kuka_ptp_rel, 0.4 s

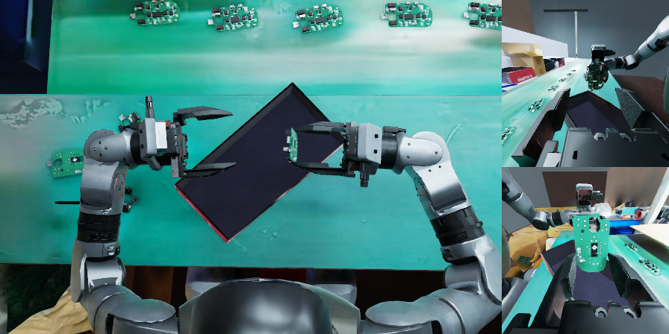R joints -20 -47 20 -4 46 0 63, 237 -46 145, 8 99 -7, 100 -8 -2, 43. L joints -19 37 -1 -3 -39 10 -77, 246 60 170, 9 -99 7, -100 -8 3, 66. Camera 154 -2 849, 8 4 -100, 0 -100 -4

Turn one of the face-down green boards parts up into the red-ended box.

R: PTP_REL {A1 -2.70, A2 6.53, A3 1.91, A4 5.52, A5 -0.90, A6 -3.30, A7 1.39}
R: GRIP(32.7)
L: PTP_REL {A1 -1.86, A2 -0.58, A3 -2.31, A4 2.69, A5 -0.71, A6 -1.97, A7 -1.04}
L: GRIP(65.6)
